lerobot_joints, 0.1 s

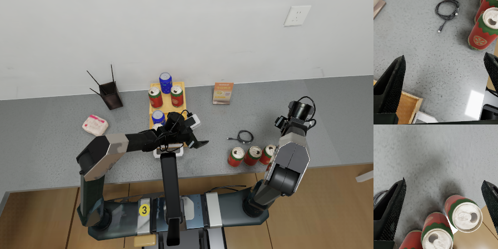R joints -33 80 -51 16 -4 10, 265 -510 203, 47 -44 -77, -68 -74 1, 81. L joints -59 114 -78 -7 -5 10, 265 -124 208, 31 -79 -53, -93 -37 0, 87. Camera -142 -49 978, 51 -2 -86, -8 -100 -2
{"right_j1.pos": -33.3, "right_j2.pos": 80.4, "right_j3.pos": -51.1, "right_j4.pos": 15.8, "right_j5.pos": -3.7, "right_j6.pos": 9.5, "right_grip.pos": 91, "left_j1.pos": -58.8, "left_j2.pos": 114.4, "left_j3.pos": -77.8, "left_j4.pos": -7.0, "left_j5.pos": -5.4, "left_j6.pos": 9.8, "left_grip.pos": 98}

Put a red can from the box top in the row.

{"right_j1.pos": -33.3, "right_j2.pos": 80.4, "right_j3.pos": -51.1, "right_j4.pos": 15.8, "right_j5.pos": -3.7, "right_j6.pos": 9.5, "right_grip.pos": 91, "left_j1.pos": -50.7, "left_j2.pos": 109.4, "left_j3.pos": -76.0, "left_j4.pos": -2.7, "left_j5.pos": -6.7, "left_j6.pos": 10.6, "left_grip.pos": 99}
